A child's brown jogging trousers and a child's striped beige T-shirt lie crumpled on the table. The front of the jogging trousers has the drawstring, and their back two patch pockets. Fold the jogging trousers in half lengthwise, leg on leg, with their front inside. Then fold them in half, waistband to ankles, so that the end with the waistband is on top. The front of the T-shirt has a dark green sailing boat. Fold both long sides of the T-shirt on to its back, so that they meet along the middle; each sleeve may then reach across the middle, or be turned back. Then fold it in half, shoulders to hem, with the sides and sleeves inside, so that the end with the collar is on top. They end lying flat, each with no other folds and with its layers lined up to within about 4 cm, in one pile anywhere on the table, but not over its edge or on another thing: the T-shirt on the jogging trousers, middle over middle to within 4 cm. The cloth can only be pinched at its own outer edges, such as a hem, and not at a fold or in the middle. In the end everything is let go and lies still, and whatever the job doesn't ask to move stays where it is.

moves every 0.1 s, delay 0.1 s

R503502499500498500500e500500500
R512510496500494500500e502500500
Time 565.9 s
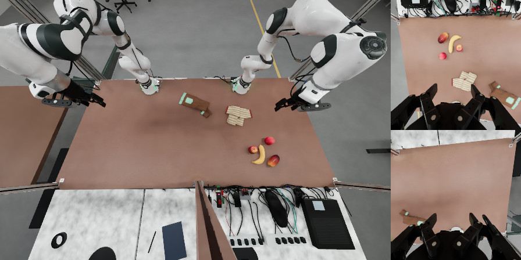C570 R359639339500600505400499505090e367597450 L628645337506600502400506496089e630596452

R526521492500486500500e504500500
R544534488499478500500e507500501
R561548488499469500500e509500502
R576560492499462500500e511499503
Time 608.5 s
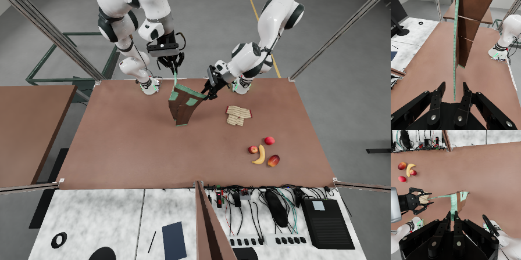C570 R471615376508599493400508497012e388599450 L511657370441580492479495598050e624594470

L503501502
L502502502
L502502502
hold
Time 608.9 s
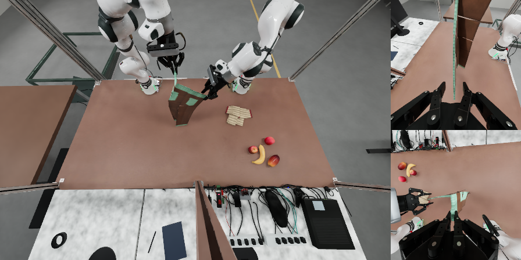C570 R471615376508599493400508497012e388599450 L511657370441580492479495598050e624594471

hold
hold
hold
hold
L499500499500500500460
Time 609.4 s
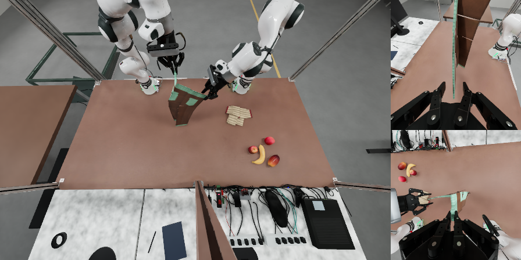C570 R471615376508599493400508497012e388599450 L512658371441580492479495598050e625594471

L499500499500500500460
L499500499500500500460
L499500499500500500468
L499500499500500500483
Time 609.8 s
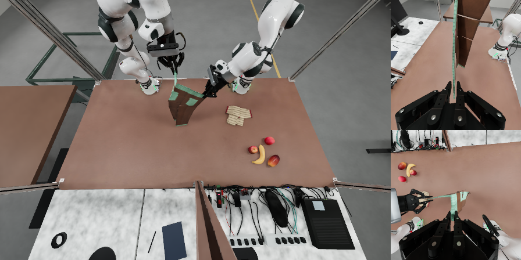C570 R471615376508599493400508497012e388599450 L512658371441580492479495598015e625594471

L499500499500500500488
L499500499500500500488
L499500499500500500488
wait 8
R500500501 L500499501
R500500503500499500490 L500499503
R500501506500498501490 L501498507500500499490
R500501510500496501490 L501497511500500498490
R499501515500494501490 L502496517500500497490
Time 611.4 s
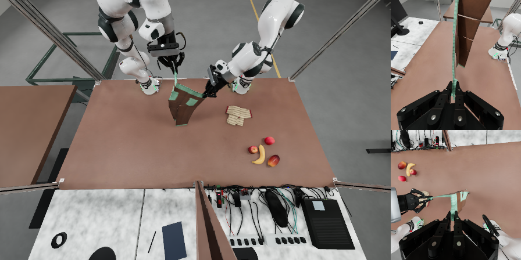C570 R472615377508599494400508497012e388599450 L512658371441581492479495598012e625594471

R498502518499492501490 L503494523500501497490
R497502524499490501490 L506492530500501497490
R494503529499489501490 L508492534500501496490
R492504536498487501490 L511493539500501495490
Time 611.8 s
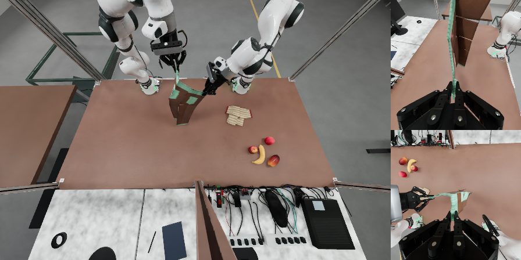C570 R474615380508600495401508491011e388599452 L511656375443582492480496598012e625594474

R491505541498485501490 L512494543500500495490
R491506545498484501490 L513494547500501494490
R491508547497483501490 L515494550499501494490
R492509547497482501490 L515493552499501494490
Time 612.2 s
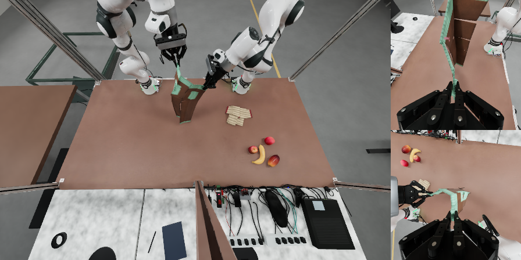C570 R474615391508600497403507478011e384597457 L512653386447585493482496598012e628594481

R492510547497482501490 L516493553499501493490
R492510547497482500490 L516493553499501493490
R492511546497481500490 L516493552499501493490
R491511546497481500490 L515493551499501494490
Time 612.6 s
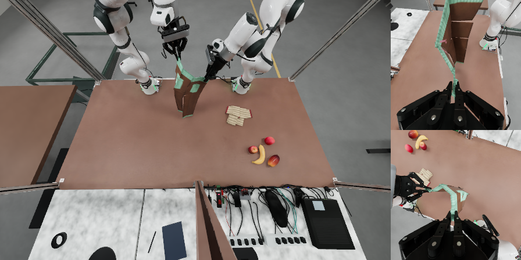C570 R474616405507600497408505461011e379595464 L515650401453588494484498599012e632595490

R491511546497481500490 L515494550499501494490
R491511545497482500490 L515494550499501494490
R491510545497482499490 L515494550499501494490
R491510544497482499490 L515494550499501493490
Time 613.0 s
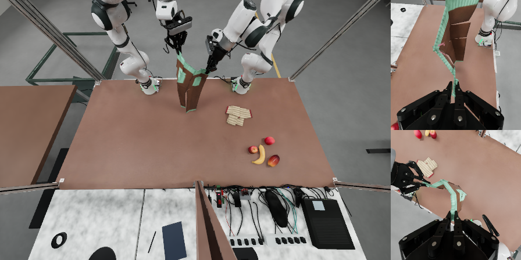C570 R474617419506600498416504445011e375594470 L517647415458591495486499599012e636597498

R491511543497481499490 L514493550499501493490
R491511543497481499490 L514493549499501494490
R492511543497481499490 L513491549500501494490
R492511543497482498490 L512490549500502494490
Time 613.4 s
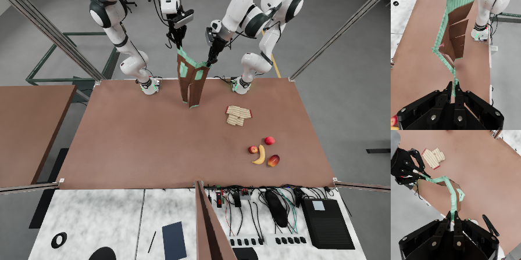C570 R474618432506600499428503431011e370594475 L520645430465594496487500599012e640600504

R492511542497482498490 L511489548500502494490
R491511542497482498490 L510488548499502494490
R491510541498482498490 L510488548499502494490
R492510541498482498490 L510488549499502494490
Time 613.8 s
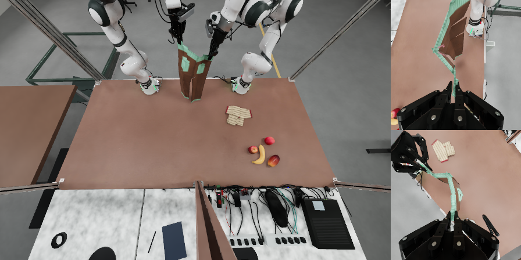C570 R474619446506600499441502419011e367594479 L523643444471596497489500599012e643602508

R492510541498481498490 L510487549500503494490
R492511540498481498490 L510487548500503494490
R492511540498482498490 L509487548500503494490
R492511540498482498490 L509488547500503494490
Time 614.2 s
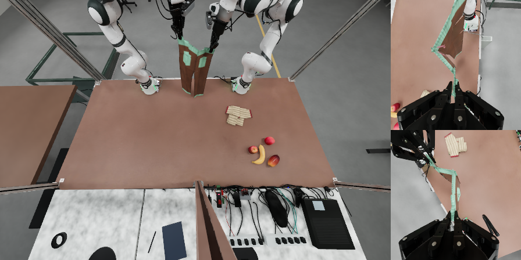C570 R474620460505600500456502410011e364595481 L526640458477597498491500600012e645604511

R493510539498482498490 L509488548499503494490
R493510539498482497490 L509488547499503494490
R493510538498482497490 L509488547499503494490
R493510535498483497490 L509488545500502494490
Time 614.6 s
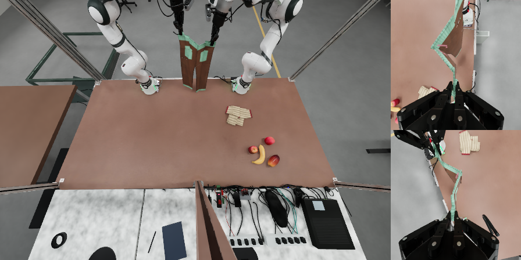C570 R474622474505600500473502404011e362595483 L528637472483599499494500600012e646605512

R493509532498484497490 L508488541500502495490
R493508520498489497490 L505491529500502497490
R493508516498490497490 L504492526501503497490
R494508514498491498490 L504494524501503497490
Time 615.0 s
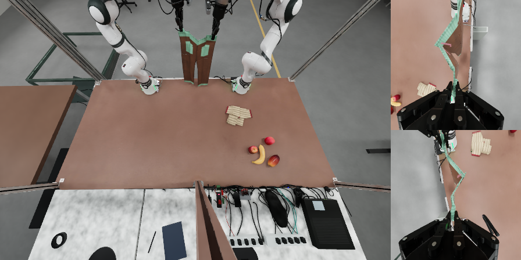C570 R474623484505600501486501401011e361595484 L530634483488599498494501600012e646605512

R494508511499492498490 L503495522502502497490
R494507511499492498490 L501495522502502497490
R495507509499493497490 L501495521502502498490
R495507508499493497490 L500495520502503498490
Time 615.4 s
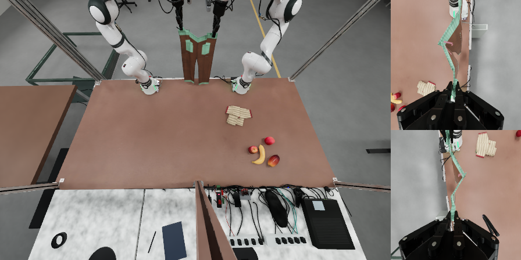C570 R473623489505600501493501400011e360595484 L531633488490599497495502600012e646605513

R495507505499495497490 L499496517503503498490
R495507504499495498490 L499496516503502498490
R495507504499495498490 L499496516503502498490
R495507504499495498490 L498496517503502498490
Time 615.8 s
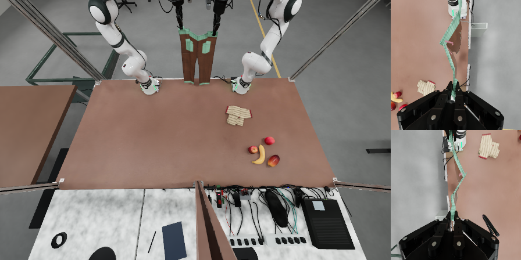C570 R473623492505600501498501400011e360595484 L532632490491600497495503600012e646606513

R496507504499496498490 L498497516503503498490
R496507503499496498490 L497497515504503498490
R496506501499497498490 L497498513504503498490
R496506499499497497490 L497498511504502499490
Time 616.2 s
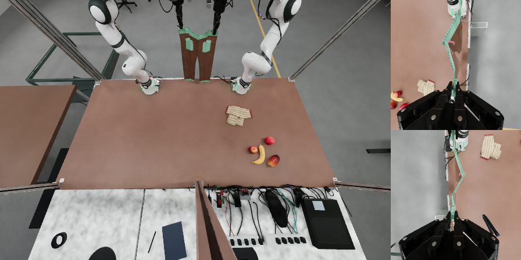C570 R473623494505600501500501400011e360595484 L533632493492600496496503600012e646606513

R497506497499498497490 L496498510504502499490
R497506497499498498490 L496498510504502499490
R496506497 L496498510504503499490
R496506497 L496498510504503499490
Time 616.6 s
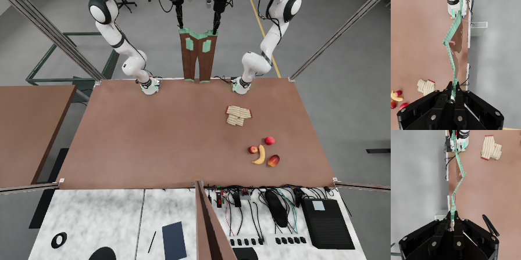C570 R473624494505600501501501400011e360595484 L533632493492600496495503600012e646605513

R495506496 L496499509504502499490
R495505496 L497499508504502499490
R495503496 L498500506503501500490
R496501497 L499500504
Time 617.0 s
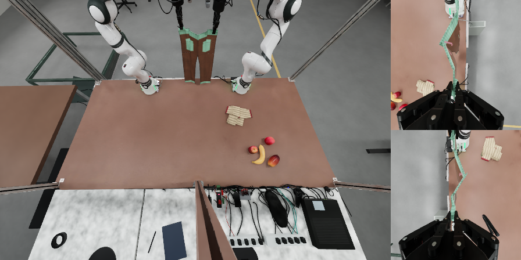C570 R473625494506600500502500400011e358596484 L532631494493600499497501600012e645604512

R498500499 L500500503
hold
hold
R502500500
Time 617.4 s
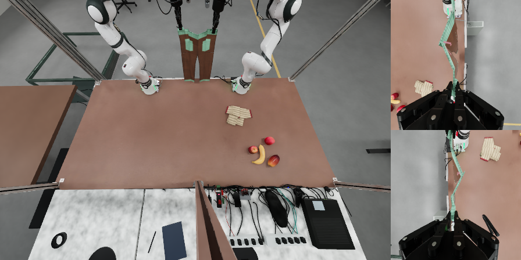C570 R472625493507600500502499400011e356596485 L531631495493600500498499600012e645604511

R502500500
R502500500
R502500500
R502500500
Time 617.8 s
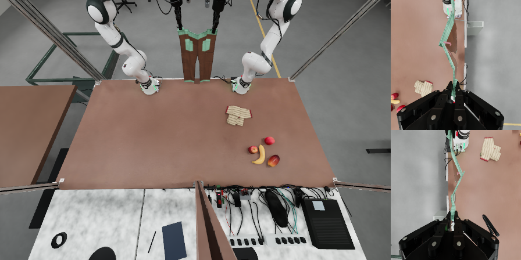C570 R472625493507600500502499400011e356596485 L531631496493600500498499600012e645604511

R502500500
R502500500
R502500500
R502500500
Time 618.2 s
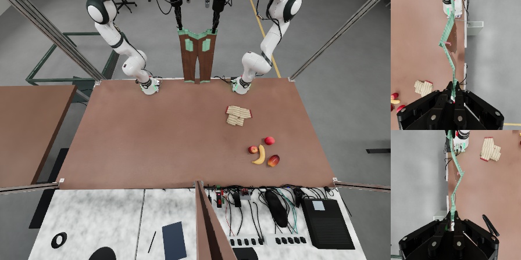C570 R472625493507600500502499400011e356596485 L531631496493600500498499600012e645604511

R502500500
R502500500 L501500498
R502499500 L501501498
R502499501 L500501498
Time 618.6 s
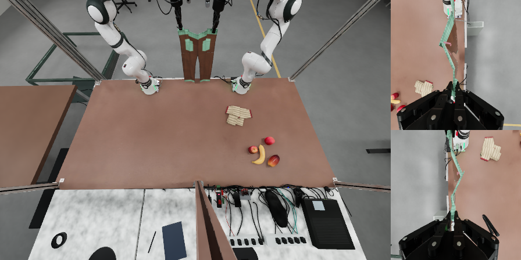C570 R472625493507600500502500400011e357596485 L532631496493600500498500600012e645604511

R501498501 L500502498
R501498501 L500502498
R500498501 L500502498
R500498501 L500502498
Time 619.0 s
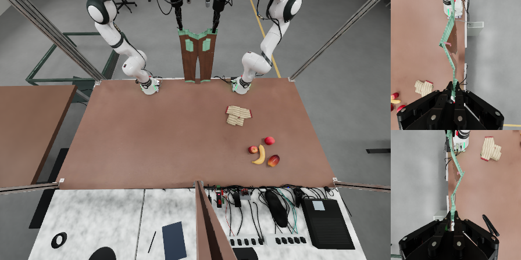C570 R472626493507600500502500400011e357596485 L532631496493600500498500600012e645604511

R500498501
hold
hold
hold
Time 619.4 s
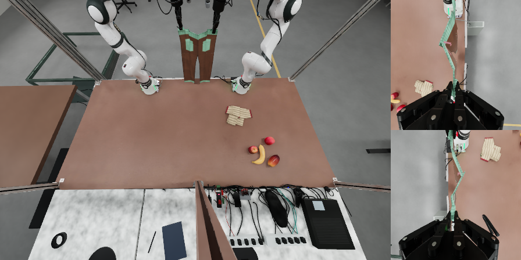C570 R472625493507600500502500400011e357596485 L532632495493600500497500600012e645604511

hold
hold
hold
hold
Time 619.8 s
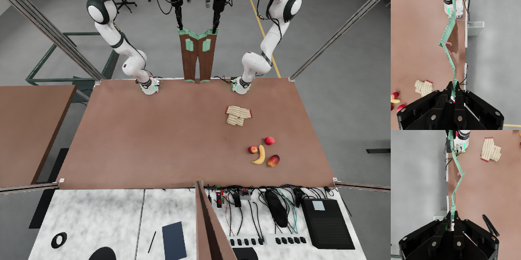C570 R472625493507600500502500400011e357596485 L532631495493600500497500600012e645604511

hold
hold
hold
hold
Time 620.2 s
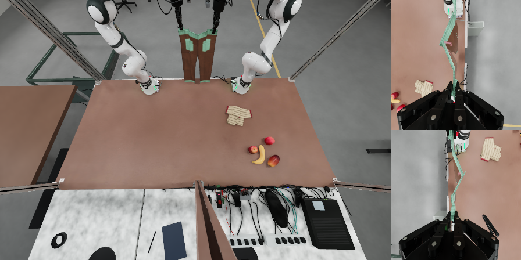C570 R472625494507600500503500400011e357596485 L532631495493600500497500600012e645604511

hold
hold
hold
hold
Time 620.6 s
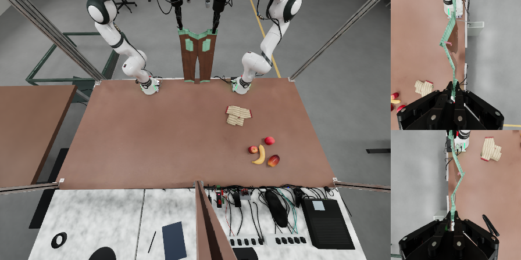C570 R472625494507600500503500400011e357596485 L532631495493600500498500600012e645604511

hold
hold
hold
hold
hold
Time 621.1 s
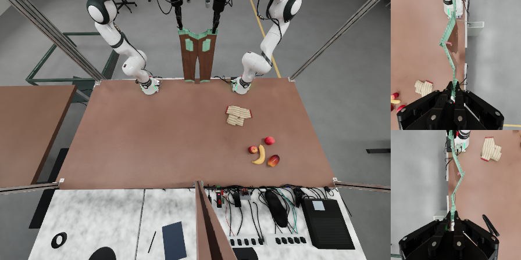C570 R472625494507600500503500400011e357596485 L532631495493600500498500600012e645604511

hold
hold
hold
hold
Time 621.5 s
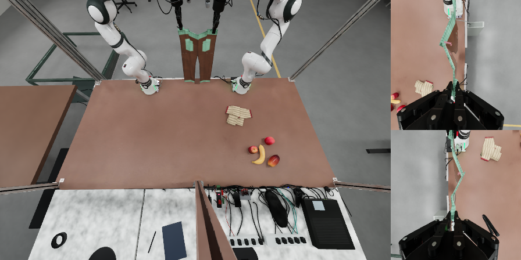C570 R472625494507600500502500400011e357596485 L532631495493600500498500600012e645604511

hold
hold
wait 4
R500511493502500500490 L501511494502500500490
R499521486503500500490 L501521488503500500490
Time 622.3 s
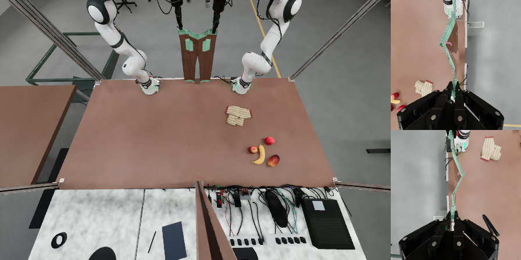C570 R472625494507600500502500400011e357596485 L532632495493600500498500600012e645605512

R498533479505500499490 L503532481505500500490
R498542475506499499490 L505538477505500500490
R496545472507498498490 L506540475506500500490
R493545471506498497490 L506540476506500500490
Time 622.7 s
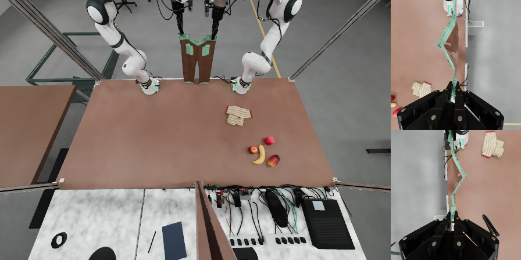C570 R473633488504600503501503400011e357596484 L531640489493600504498496600012e646605512

R491541470506498496490 L506537475505501500490
R490539469505499496490 L506535475505501500490
R489537468505499495490 L505534474505501500490
R490536468505499495490 L504533474505501500490
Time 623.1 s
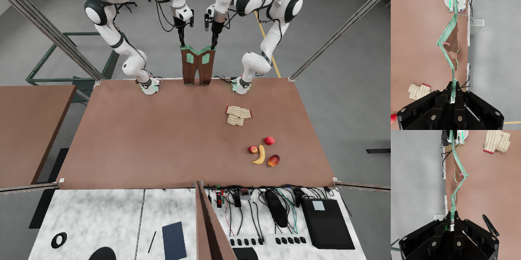C570 R474645478503600509501509400011e356596483 L532652479493599509497491600012e647605512

R490535466506499495490 L503532474505501500490
R491534465506499496490 L502532473506501500490
R491533464505499496490 L501531472506501500490
R493533464505499495490 L500531472507502499490
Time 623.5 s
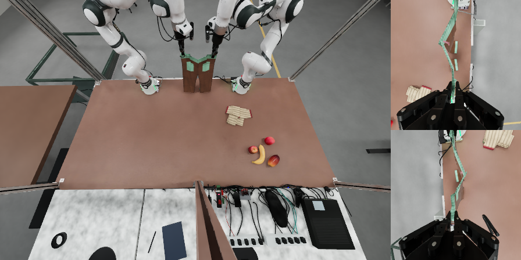C570 R474655468503599513501513401011e355595481 L533661469492599512497488599012e647605511

R495532465505498495490 L498531471507502499490
R496531464505498496490 L496531471507502498490
R497531463505498497490 L495530471507502498490
R499531463506499497490 L494530470507502497490
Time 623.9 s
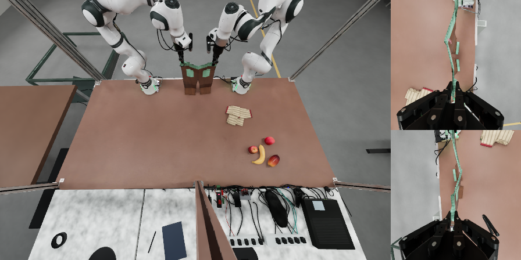C570 R472663456504599517501517401011e356595480 L535670458490598515497484599012e645603509

R500532462506499497490 L494530469507503497490
R501532462506499497490 L495530468507503497490
R501534464506498497490 L495533469507503497490
R501535466506498497490 L496536470506503496490
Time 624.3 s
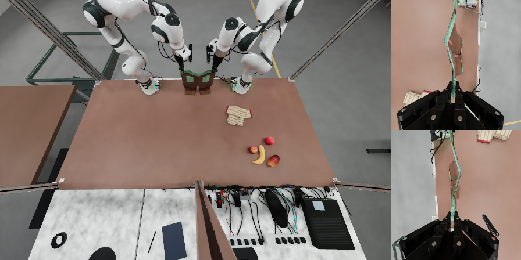C570 R472671444504598521501521402011e360594477 L535677447489597520497479598012e640600503

R501537468506498497490 L496539472506503496490
R500538469506499497490 L497540472506504495490
R500538469506499496490 L497541472506504495490
R500538469506499496490 L498541471506504495490
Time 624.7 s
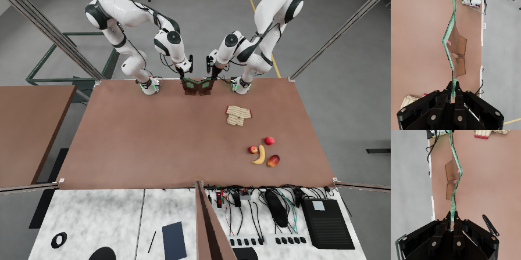C570 R473682434503597525501525403011e366594472 L534687437487596526496474596012e634597495

R500538469506499496490 L498541471505504495490
R500538469506499497490 L498541471505505495490
R500538469505498497490 L497540472505505495490
R501537469505498497490 L496539472505505495490
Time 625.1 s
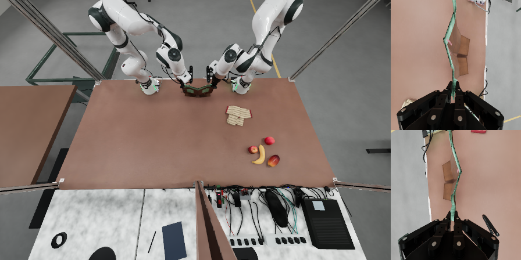C570 R472693424504595530501530405011e373594466 L535697428487595530496469595012e629594485

R503535468505499496490 L495538471505505495490
R504534467505499496490 L493537470505505495490
R504534466505499496490 L492538469505505495490
R504534466505499497490 L491538469506505496490
